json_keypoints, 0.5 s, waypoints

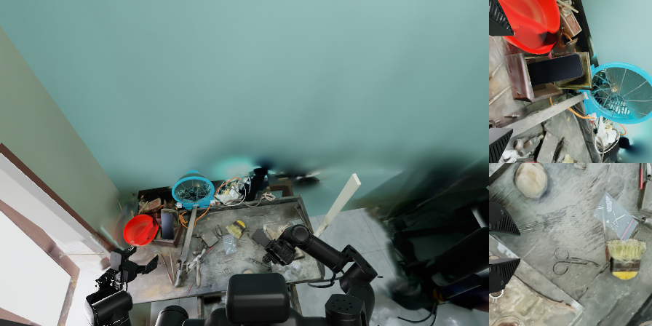R 360 -89 101, 27 15 -95, 74 -67 11, 30. L 376 460 169, 76 -28 -59, -36 -93 -3, 108. Camera -73 12 1274, 66 0 -75, -3 -100 -2
{"right": {"points": [327.8, -106.2, 214.8, 341.9, -71.9, 98.0, 378.5, -105.3, 103.3]}, "left": {"points": [284.9, 493.1, 239.2, 352.9, 400.3, 166.9, 399.1, 519.4, 170.4]}}

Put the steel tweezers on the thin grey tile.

{"right": {"points": [358.3, -45.1, 156.6, 337.0, -33.8, 36.5, 382.1, -54.7, 36.8]}}
